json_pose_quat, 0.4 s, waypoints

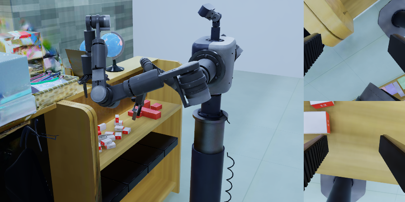R 475 -90 79, 25 0 -97, 4 -100 1, 60. L 462 385 371, -2 -1 -100, -68 -73 2, 74. Camera -329 1657 883, 35 -87 -34, -93 -37 0
{"right": {"position": [0.475, -0.090, 0.079], "rotation": [0.002, 0.992, 0.020, 0.125], "gripper": 0.060}, "left": {"position": [0.462, 0.385, 0.371], "rotation": [0.007, 0.931, -0.365, -0.010], "gripper": 0.074}}

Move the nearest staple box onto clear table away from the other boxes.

{"right": {"position": [0.484, -0.017, 0.066], "rotation": [-0.006, 0.988, 0.030, 0.151], "gripper": 0.062}}
